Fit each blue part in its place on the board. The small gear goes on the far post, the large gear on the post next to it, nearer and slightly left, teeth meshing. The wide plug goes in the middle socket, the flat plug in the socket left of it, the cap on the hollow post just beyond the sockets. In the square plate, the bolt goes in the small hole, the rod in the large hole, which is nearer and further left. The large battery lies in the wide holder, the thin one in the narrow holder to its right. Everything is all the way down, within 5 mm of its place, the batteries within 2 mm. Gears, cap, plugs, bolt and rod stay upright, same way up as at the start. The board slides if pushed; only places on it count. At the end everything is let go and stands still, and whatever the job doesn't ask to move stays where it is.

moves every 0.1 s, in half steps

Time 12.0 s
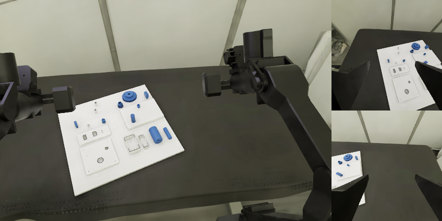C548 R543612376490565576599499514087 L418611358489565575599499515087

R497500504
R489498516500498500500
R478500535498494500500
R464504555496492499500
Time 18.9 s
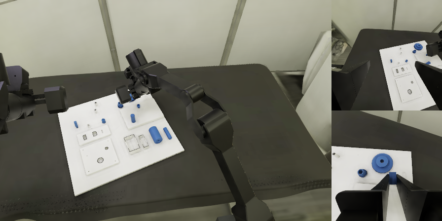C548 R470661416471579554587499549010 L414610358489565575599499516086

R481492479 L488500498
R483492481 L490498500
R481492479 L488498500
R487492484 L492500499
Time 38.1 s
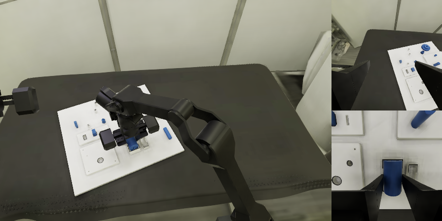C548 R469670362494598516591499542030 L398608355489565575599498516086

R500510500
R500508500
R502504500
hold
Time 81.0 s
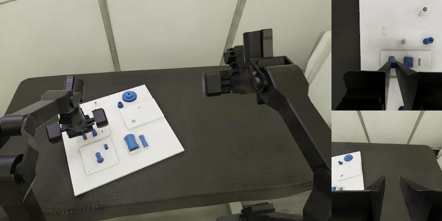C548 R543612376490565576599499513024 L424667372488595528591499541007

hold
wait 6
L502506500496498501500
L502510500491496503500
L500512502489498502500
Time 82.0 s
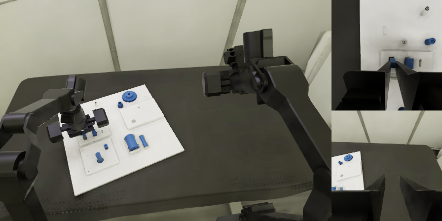C548 R543612376490565576599499513024 L424668372487596526590501543007

L500512500490500500500
L498512498490500500500
L498510498491500503500
L500506498494500501500
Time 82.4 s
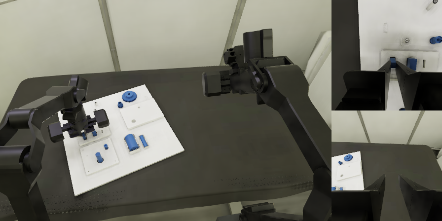C548 R543612376490565576599499513024 L424670372486597519590505543007

L498508498
L498510498
L498510498
L500510498
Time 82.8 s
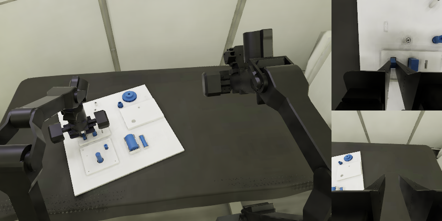C548 R543612376490565576599499513024 L424671372486597518590505543007

L502506500
L506502503
L507502505
L508502503
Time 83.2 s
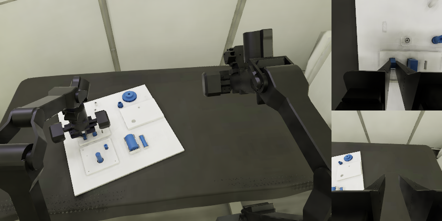C548 R543612376490565576599499513024 L424672372485597518590506543007

L500502500511500498500
L500504498519500497500
L500502500515500496500
hold
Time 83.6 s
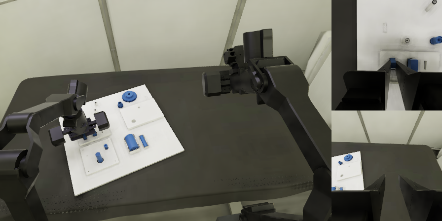C548 R543612376490565576599499513024 L424672372487596526590501544007

hold
hold
hold
L500500500500500500512
L500500500500500500512
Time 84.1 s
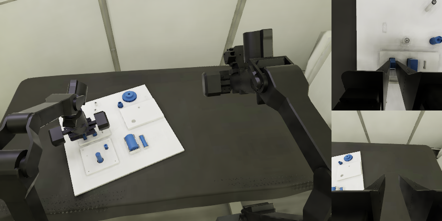C548 R543612376490565576599499513024 L424672372487596526590500543016

L498500500500500500508
hold
hold
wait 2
L500488498500500500507
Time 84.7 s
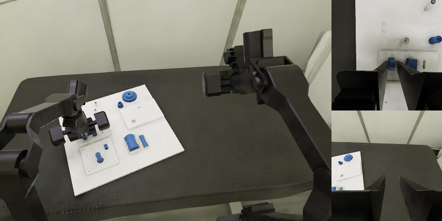C548 R543612376490565576599499513024 L424672372488596526590500543018

L500476498500500500507
L502472500
L502474500500500500504
L500476500
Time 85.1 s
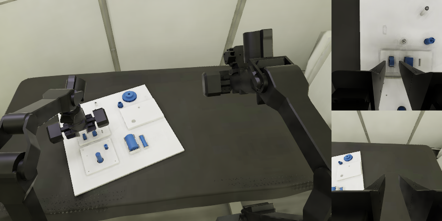C548 R543612376490565576599499513024 L424667372487596526590500543026

L498486502
L500494502
hold
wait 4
L506498511500506500500
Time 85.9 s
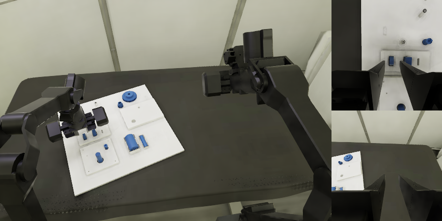C548 R543612376490565576599499513024 L424666372487596526590500543028

L521496534500522500500
L539500559500540500500
L552502576502554500500
L556502577502556500500
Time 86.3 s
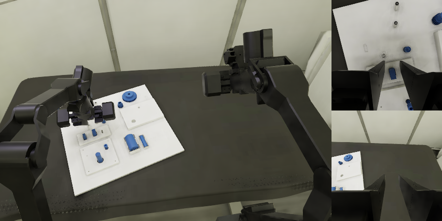C548 R543612376490565576599499513024 L431666382494596529598500521028

L550504563502550500500
L535504543502532500500
L515504517500514500500
L504500503
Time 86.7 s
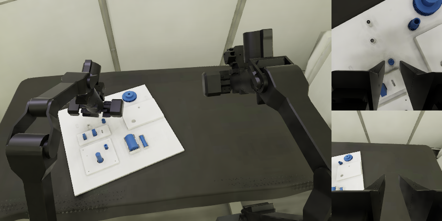C548 R543612376490565576599499513024 L438667391502595530600500496028

L500500500
hold
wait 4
L500508502
L498516502
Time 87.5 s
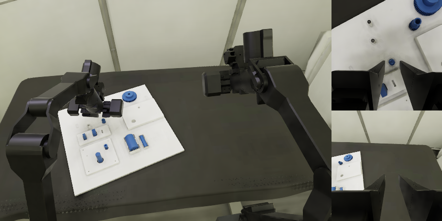C548 R543612376490565576599499513024 L438667392501595530600500496028

L500514500
L500512500
L498512500
L500514498
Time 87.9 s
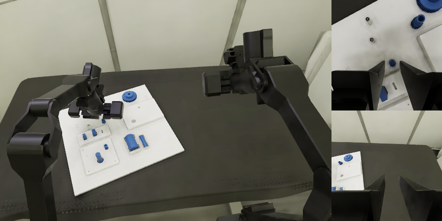C548 R543612376490565576599499513024 L438669392501595530600500496028

L500512498
L500512500
L500512500
L500510500
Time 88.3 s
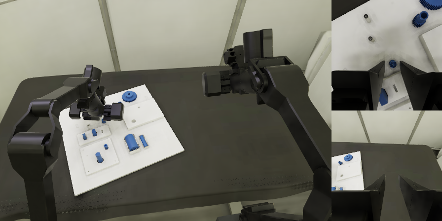C548 R543612376490565576599499513024 L438672392501595530600500496028

L502508498
L500508500
L500506500500500500481
L500502498500500500481
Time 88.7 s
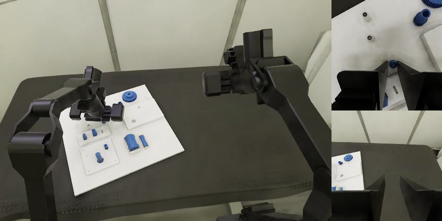C548 R543612376490565576599499513024 L438673392501595530600500496013

L500502498500500500493
hold
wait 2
L500490498
L500478498
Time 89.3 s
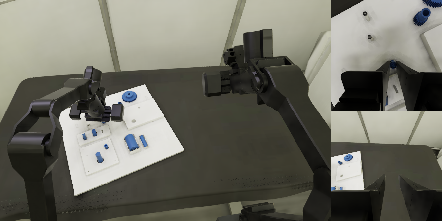C548 R543612376490565576599499513024 L438672391501595530600500496010

L500480502
L500490502
hold
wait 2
L471490489500494500500
